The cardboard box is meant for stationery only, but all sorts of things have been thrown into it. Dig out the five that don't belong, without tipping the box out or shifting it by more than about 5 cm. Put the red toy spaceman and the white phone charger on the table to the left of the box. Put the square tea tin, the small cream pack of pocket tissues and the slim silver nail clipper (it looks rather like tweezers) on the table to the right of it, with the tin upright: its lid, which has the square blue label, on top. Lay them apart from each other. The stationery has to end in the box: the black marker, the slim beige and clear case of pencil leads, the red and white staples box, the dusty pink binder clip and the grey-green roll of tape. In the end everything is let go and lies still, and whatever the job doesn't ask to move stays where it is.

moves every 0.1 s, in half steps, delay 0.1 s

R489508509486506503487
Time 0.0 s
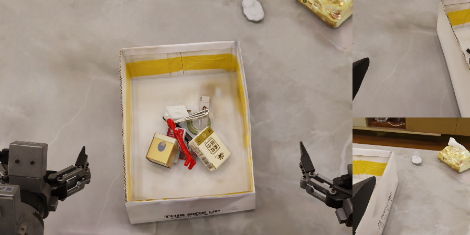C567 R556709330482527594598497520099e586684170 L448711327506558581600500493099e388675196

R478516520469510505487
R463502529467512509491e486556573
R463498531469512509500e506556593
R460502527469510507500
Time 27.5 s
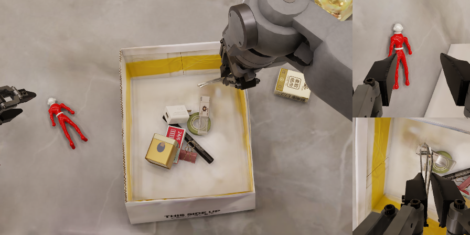C567 R519729364484596521528525407011e599661289 L426740358539577551567439541047e374652239

R559494515511500517500e548538436 L518468502503526508500
R559496517509502515500 L516470503503522508500
R559498513509500511500 L520474506505522508500
R563500511507500509500 L526476502505526508500
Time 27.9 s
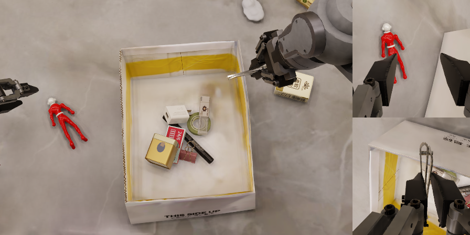C567 R531729367474592527525534409011e609667277 L429734358542578546577442527047e374650241

R557504509505502506500e520526455 L526478504503522506500e500478526
R558506507e509530459 L528480504503522508500e501474530
R560514501500500504500 L530480503503528512500
R552510504 L526484504503520508500
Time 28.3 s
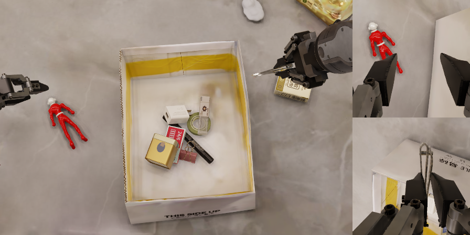C567 R543730368470590530524538411011e614670269 L435730358545580540584447511047e374646246

R550522500498502498500e504514478 L530486506505522508500
R551534492496500496500e498520480 L540492501505530510500
R539528493 L532488505503522508500
R531532493495502494500 L532492505503520508500
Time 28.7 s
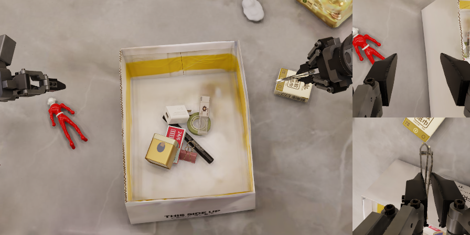C567 R553735367471592528525536410011e616671265 L443727359547581534587452494047e375639254

R533544489491500489500 L546498504505528512500
R534558483487500487500 L566496506505536512500e530450569
R525558484487500487500 L564496507505536512500e534450569
R513554483487500487500e477512514 L555498509507534515500
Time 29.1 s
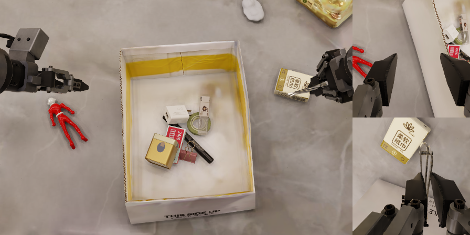C567 R560745364479595522527527408011e615672266 L454726359548584526587458474047e380631265

R507550483487500485500 L560500507507534515500
R501546484489500487500 L564502505505534512500
R503544486489500487500 L562502507505534512500
R503538486489500487500 L555506509507534513500
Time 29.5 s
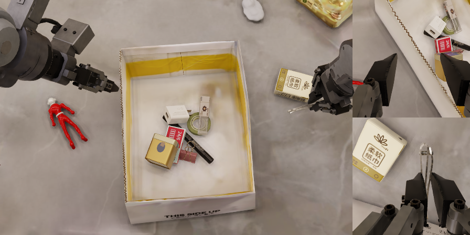C567 R562755360488598513529516406011e611674269 L468727359546587518581468451047e388625277

R501534488491500489500e486490525 L556510507507534513500
R501530490493500489500e490486525 L554518506505532512500e569464560
R505528492493498489500 L553522508505534512500e579458561
R501524494493498491500 L543532510507534515500
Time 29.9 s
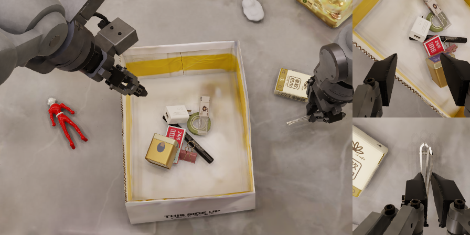C567 R563762357496600507530507405011e608673273 L481729359542590510568476430047e401621289

R499520494495500492500 L541542509507532515500
R500516496497500494500 L538554505505530512500e583496545
R498512496496500496500e499484516 L532558507505528510500e581500539
R500506498e503480516 L515546509505522510500
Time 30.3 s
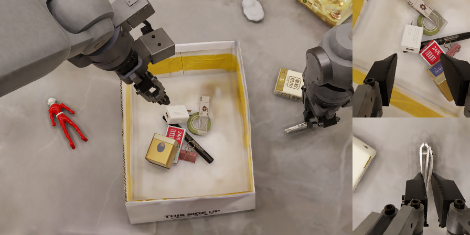C567 R562766355501600502531502405011e605673275 L491739360536593504551484415047e416619298

R506502502 L507540509503514508500
R506502502 L505538506504510504500
L504534504502508504500
L502528502502508504500e527508508
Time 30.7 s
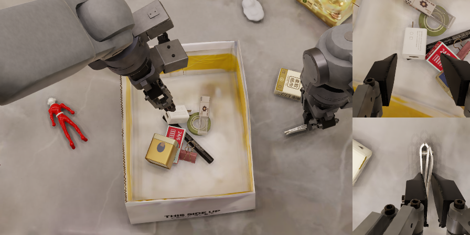C567 R563767355502600502531501405011e605671277 L493747360532595502542488410047e425622302

L504520504502506502500
R500500502500500498500e501488510 L500518504502504502500
Re501486512 L499516506502504502500
L502516502502506502500
